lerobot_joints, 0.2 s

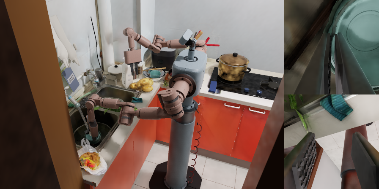R joints -12 88 62 -55 63 127 69, 445 -125 416, -23 29 -93, -45 -88 -16, 34. L joints 23 98 54 19 -146 81 -42, 582 337 71, 3 -2 -100, 71 -70 4, 3. Camera -250 1457 1394, 31 -77 -56, -93 -37 0
{"right_j1.pos": -12.1, "right_j2.pos": 88.4, "right_j3.pos": 61.8, "right_j4.pos": -55.3, "right_j5.pos": 62.6, "right_j6.pos": 127.2, "right_j7.pos": 69.2, "right_grip.pos": 42, "left_j1.pos": 22.6, "left_j2.pos": 97.7, "left_j3.pos": 54.4, "left_j4.pos": 18.6, "left_j5.pos": -145.8, "left_j6.pos": 81.0, "left_j7.pos": -41.7, "left_grip.pos": 3}

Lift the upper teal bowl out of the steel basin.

{"right_j1.pos": -11.7, "right_j2.pos": 91.1, "right_j3.pos": 62.8, "right_j4.pos": -49.4, "right_j5.pos": 61.5, "right_j6.pos": 124.7, "right_j7.pos": 70.4, "right_grip.pos": 42, "left_j1.pos": 22.1, "left_j2.pos": 98.0, "left_j3.pos": 54.4, "left_j4.pos": 19.8, "left_j5.pos": -145.6, "left_j6.pos": 82.8, "left_j7.pos": -41.0, "left_grip.pos": 0}
